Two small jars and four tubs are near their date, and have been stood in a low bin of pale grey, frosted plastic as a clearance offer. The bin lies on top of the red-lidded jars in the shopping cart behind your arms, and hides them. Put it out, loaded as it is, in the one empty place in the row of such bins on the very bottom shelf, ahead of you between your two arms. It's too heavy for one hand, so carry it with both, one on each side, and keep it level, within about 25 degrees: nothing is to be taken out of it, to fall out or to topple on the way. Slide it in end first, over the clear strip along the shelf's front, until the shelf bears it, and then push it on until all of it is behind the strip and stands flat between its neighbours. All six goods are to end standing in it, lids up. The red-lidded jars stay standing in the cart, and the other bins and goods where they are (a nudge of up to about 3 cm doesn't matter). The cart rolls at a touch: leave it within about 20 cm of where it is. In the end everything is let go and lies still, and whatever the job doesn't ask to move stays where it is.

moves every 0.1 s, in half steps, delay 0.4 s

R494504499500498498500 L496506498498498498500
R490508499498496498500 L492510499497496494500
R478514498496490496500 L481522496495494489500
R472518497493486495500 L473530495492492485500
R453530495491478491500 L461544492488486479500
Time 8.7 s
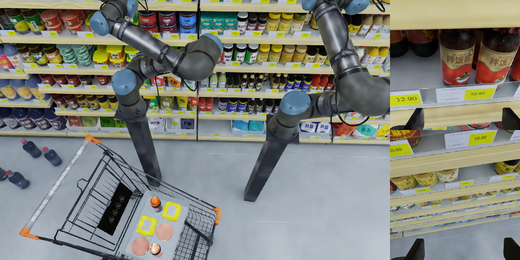C556 R645680529509588546598499482087 L415680568514554583599497486088

R447536494491474489500 L452554489485482476500
R429546494488466487500 L439568481481476470500
R421550493487462487500 L433574473480474468500
R400560489484454486500 L423586460476470463500
R390564486484450484500 L416592451475466461500
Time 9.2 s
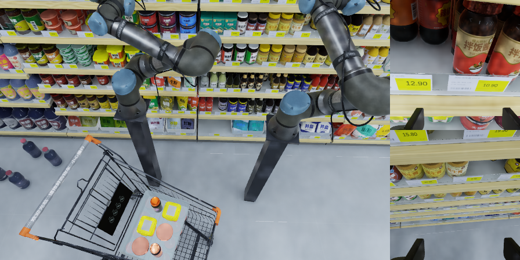C556 R637685529508590542600494495087 L409688567514558580598483495088

R377568480486444481500 L412594437473462459500
R377568478486444481500 L413592429473460461500
R372568470486442481500 L418588419474460463500
R371568466486442483500 L422586414476462464500
R368566455488442483500 L429580405476462466500
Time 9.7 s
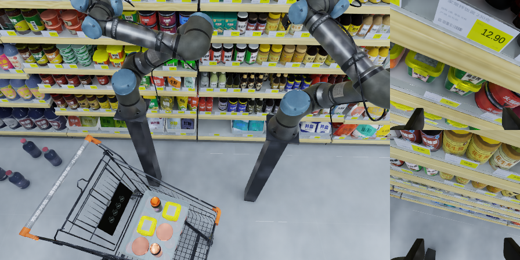C556 R617697527505594535595485526087 L394705559514567573590461519088

R370566450488442485500 L432576399478460468500
R370562440488444485500 L439570392479460470500
R374562436488444485500 L445568387479462470500
R379558423490446485500 L453562385481464472500
R380558419490446485500 L456560380481464474500
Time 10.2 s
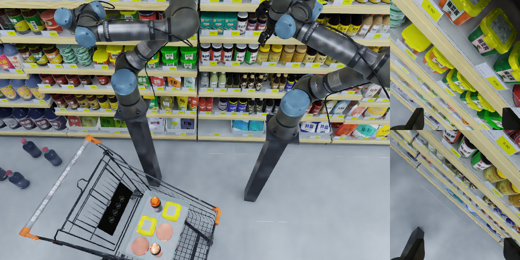C556 R585713518504596527568478570087 L374725538513578562562445556088

R385554410490448487500 L464556375481462476500
R389554406490448487500 L469554373481464476500
R396552399491450489500 L477550372483464478500
R400552395493452489500 L483548371484464480500
R405552388493454489500 L491546368484464480500
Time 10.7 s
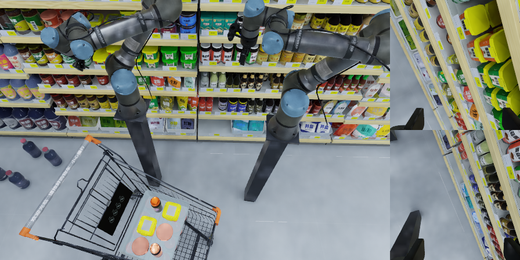C556 R558726501505598520530479593087 L363739512513584553531446578088

R408552384493456489500 L495544366484464480500
R414550381493458491500 L501544365486466481500
R416548379493458493500 L505544365486466483500
R421548374493460493460 L513542366486468485460
R423548374493460493460 L517542365486466485460
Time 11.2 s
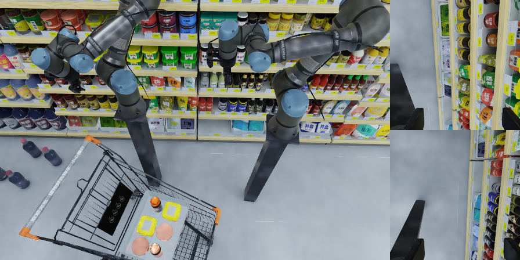C556 R538737480507598517495483599087 L360749485513588546502454589088

R427548371495464493460 L521542367486468485460
R429550371495464494460 L523544369486468485460
R435554368495468494473 L528544370487468487473
R437554368494468497480 L532544370487468489479
R439558368496470496491 L536546371487468491493
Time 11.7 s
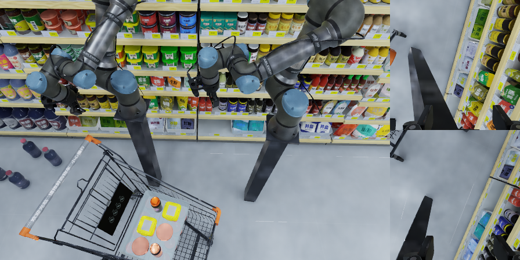C556 R520748452508599514464490593061 L362758455513591539473465590062

R441558368496470498500 L538548371487470491500
R443564370496472498500 L542552374487470493500
R447564369494472499500 L544552376489472493500
R449570369494474499500 L547556380487472493500
R451572369496476498500 L547558380487472493500
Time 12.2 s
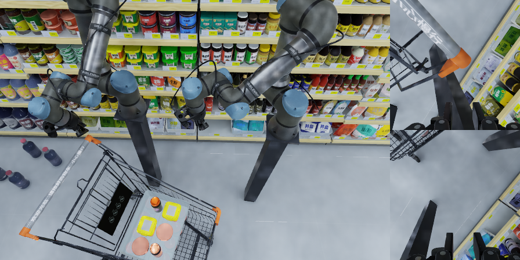C556 R505760423509599513442495581026 L368769426512594533449478583027

R453576370496476500500 L549562384487474495500
R455578372496476500500 L551564385488474497500
R460582374494478503500 L554568391488474497500
R462584374494480501500 L554570393486474498500
R466588375494480503500 L557576395486476498500
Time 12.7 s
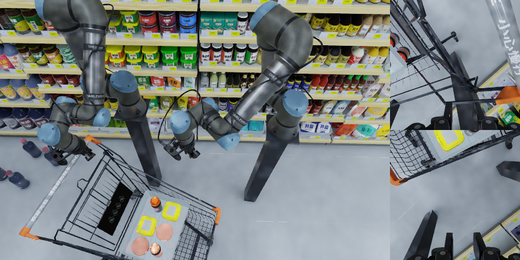C556 R494775394507599511426498568026 L378781398511596526431488571026

R466590377496478502500 L557578397486476498500
R470594379496478502500 L557584401488476497500
R470596381496480502500 L555586403486476500500
R475598382494480503500 L556594407486478500500
R477600382494482505500 L554596409486478502500
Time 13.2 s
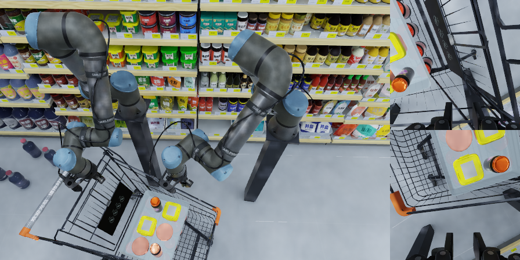C556 R485794365504600507416500554026 L390797374508598517418496557026

R480594392494482505500 L549594420488480501500
R485590399496484504500 L544590429488482503500
R489576419496486504500 L536580444488484501500
R492566428498488504500 L531572452490486503500
R494548448498490502500 L522554465492490501500
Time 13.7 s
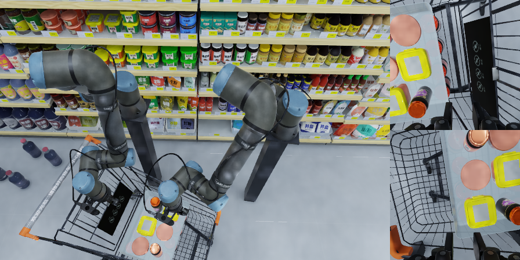C556 R478818336500600504408499539026 L404819350506600507409502540026

R495540456498492502500 L517544472494494503500
R497526472 L510530483
R500520478498496502500 L509522489498496500500
R499510490 L506510495
R500506496 L504504498
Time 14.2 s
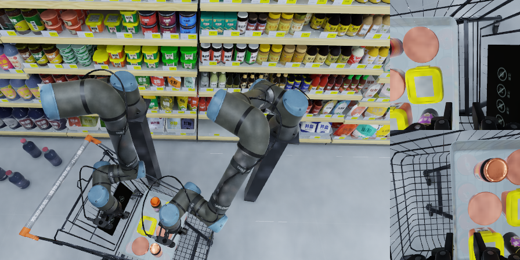C556 R476831322498600502405497531026 L410834340504600500405504532026

hold
hold
hold
hold
R502508502504500498500 L500508502504500500500
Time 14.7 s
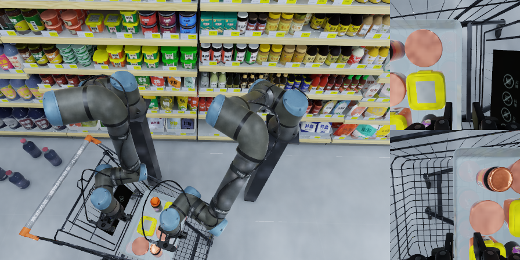C556 R476833319497600501404497529026 L411836339504600499405504530026

R502514504508500497500 L501514506506500497500
R505528511515502494500 L501528512513500494500
R508536515519502492500 L502536518519498490500
R510558521529502489500 L507558523529498487500
R513574525535500486500 L507574529534498482500
R513594525539500486500 L509594529536498484500
R513600525537502486500 L509600527536498484500
R510606517531502488500 L510606519531498486500
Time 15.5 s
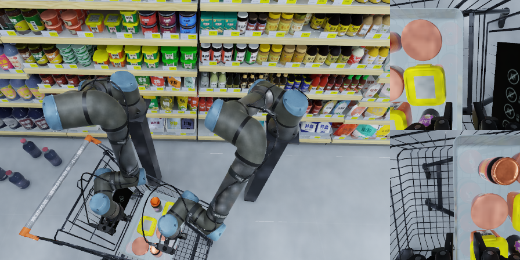C556 R477839321501599511405498530026 L412842341508599508405505530026

R510608513527502491500 L508606513527500489500
R505598506517500494500 L507598505517500492500
R504586502513500494500 L504586502512500497500
R502564498506500497500 L504564498506500497500
R502554496 L502552496
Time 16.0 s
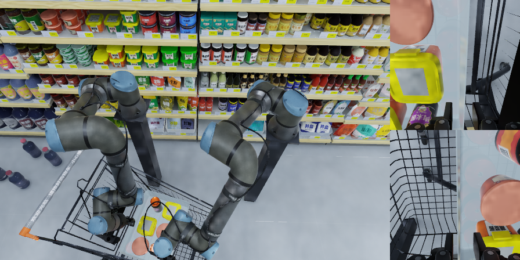C556 R479862326512592538405499530026 L414865346520591536405509530026

R500536496 L502536496
R500528496 L500528498
R500514498 L500514498
R502508500 L500506500
hold
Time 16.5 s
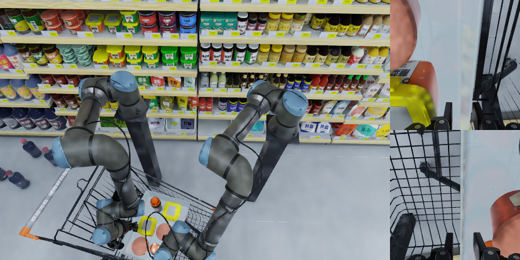C556 R479877326513589543405499530026 L415880346522589541405510531026

hold
hold
R504500500502500500474 L496500502502500500474
R506500499502500500474 L492500503502500500474
R504500500500500500475 L492500503500500500475
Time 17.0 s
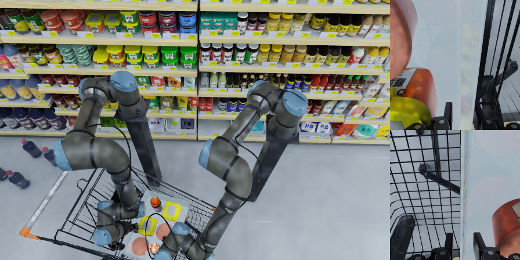C556 R479879325513589543405499530026 L416882345522589540405510531026

R502500500500500500492 L496500500500500500491
R500500500500500500495 L500500500500500500495
R500500500500500498495 L500500500500500500495
R500500500500500500495 L500500500500500500495
hold
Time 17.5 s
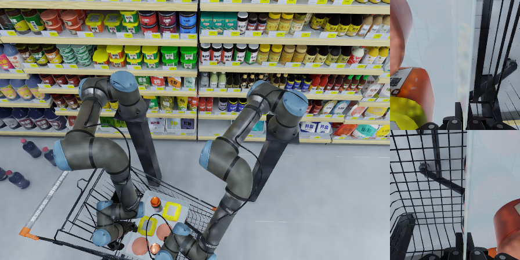C556 R480879325513589544405499530005 L415882346522589541405510531005

R500496500 L500496500
R500490500 L500492500
R500480500 L500480500
R500470498 L500470498
R498458496 L498460496
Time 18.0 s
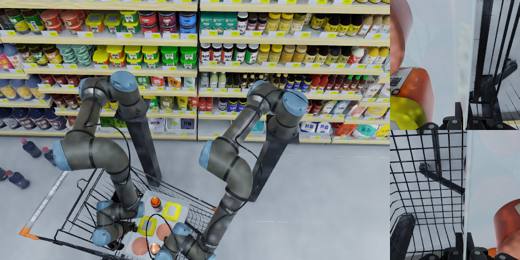C556 R480879325513589544405499530005 L415882346522588541405510531005

R498452496 L498456496
R498448496 L498452496
R498448496 L500452496
R498454496 L500458496
R498460496 L500464496
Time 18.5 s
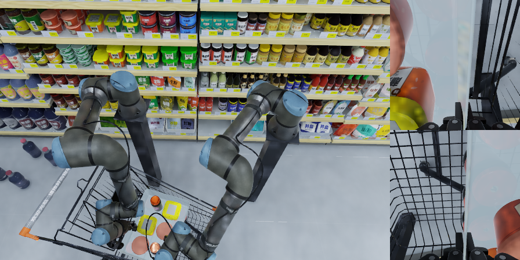C556 R480874326513589544405499530005 L415876346522588541405510531005

R498470496 L500476496
R498478496 L500482496
R498486496 L500490496
R498490496 L498492498
R498492496 L500496498
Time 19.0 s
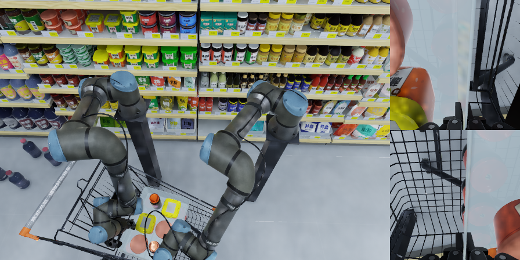C556 R480866326513589544405499530005 L415868346522588541405510531005

R498492496 L500496498
R500492498 L500496496
R500494498 L498496496
hold
hold
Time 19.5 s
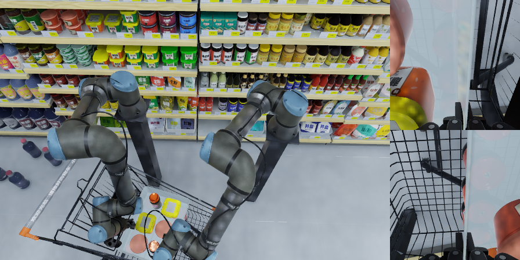C556 R480865326513589544405499530005 L415867346522588541405510531005

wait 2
R500492500 L500492500
R500484500 L500484500
R500466500 L502466500
R502456500 L504456500
R508434497 L508434497
R511422495 L511420495
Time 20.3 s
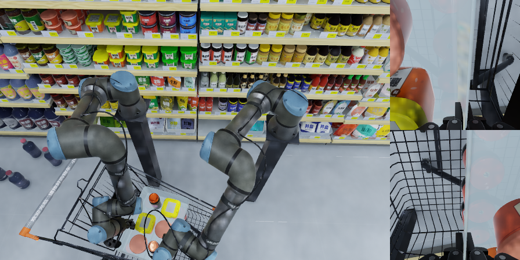C556 R480863325513589544405499530005 L415866346522588541405510531005

R523402489 L523400491
R529394487 L531390488500500502495
R547382487500500502495 L549376488
R557376488 L557368490
R574374496500502504495 L576368497500502502495
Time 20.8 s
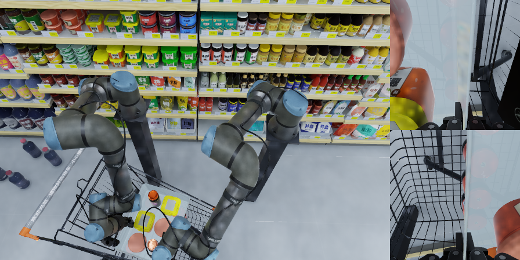C556 R481850325513589544405499530005 L416853345522588541405509531005

R582380499 L585374502
R597398519 L599392525500502504496
R605412534500502502495 L607406540
R610440564 L613434570502502504496
R610460580500502504495 L612454586
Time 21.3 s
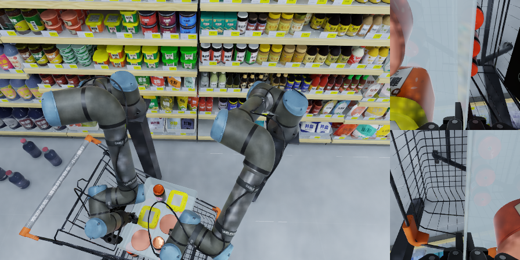C556 R492823322512589544405497531005 L427825343521589541405508531005

R604488599 L607484607
R600500605500502502495 L603498613500502500495
R591516612 L594516618
R587522615500504500495 L590522621500504500495
R582532618 L584532623
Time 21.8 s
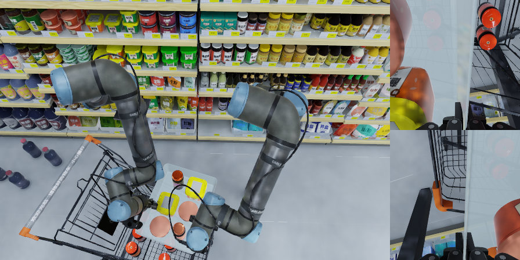C556 R518807337510589544405495532005 L453808358519589542405505532005

R580536618 L583534626
R574542618500502500495 L577540626500502500495
R570546619500504500495 L573546629500504500496
R566550617498504500495 L569552629500506500496
R564554618498504500495 L567554629500504500496
